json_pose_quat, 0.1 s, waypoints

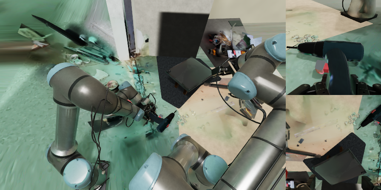R 369 -367 433, 48 -1 -88, 1 100 -1, 87. L 356 -63 20, -45 -62 -64, -81 59 0, 48. Camera -103 12 963, 57 0 -82, -2 -100 -1
{"right": {"position": [0.369, -0.367, 0.433], "rotation": [0.248, 0.006, 0.969, -0.005], "gripper": 0.087}, "left": {"position": [0.356, -0.063, 0.020], "rotation": [0.377, 0.412, -0.807, 0.193], "gripper": 0.048}}

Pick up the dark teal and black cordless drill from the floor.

{"left": {"position": [0.357, -0.063, 0.020], "rotation": [0.376, 0.412, -0.807, 0.194], "gripper": 0.001}}
